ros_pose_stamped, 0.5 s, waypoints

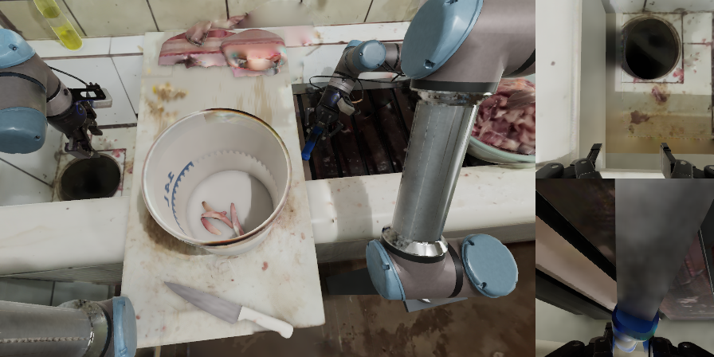R 459 -262 -53, -65 53 -54, -57 -81 -11, 31. L 466 351 87, 0 0 -100, 100 -9 0, 61. Camera 30 12 758, 36 -12 -92, -19 -98 5
right_pose: {position: {x: 0.4587, y: -0.2623, z: -0.0527}, orientation: {x: -0.843, y: 0.241, z: 0.441, w: 0.189}}
right_gripper: {position: 0.0308}
left_pose: {position: {x: 0.4661, y: 0.3507, z: 0.0869}, orientation: {x: -0.739, y: -0.673, z: 0.001, w: 0.003}}
left_gripper: {position: 0.0606}

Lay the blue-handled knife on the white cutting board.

right_pose: {position: {x: 0.4584, y: -0.2640, z: -0.0495}, orientation: {x: -0.843, y: 0.242, z: 0.441, w: 0.190}}
right_gripper: {position: 0.0000}
left_pose: {position: {x: 0.4660, y: 0.3507, z: 0.0867}, orientation: {x: -0.740, y: -0.673, z: 0.000, w: 0.003}}
left_gripper: {position: 0.0603}
